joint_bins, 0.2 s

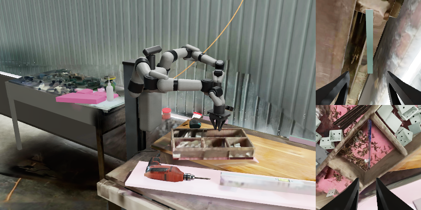R joints -74 42 -57 -82 -7 42 -89, 579 -238 177, 0 0 -100, 97 -24 0, 22. L joints -65 83 -59 -111 -22 -58 -68, 381 287 137, -1 0 -100, -22 98 0, 50. Torso joints 560. Base. Camera 1026 -1627 827, -47 81 -34, 87 50 0

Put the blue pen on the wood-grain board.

128 128 128 128 128 128 131 61 128 128 128 128 128 128 128 142 128 128 128 128
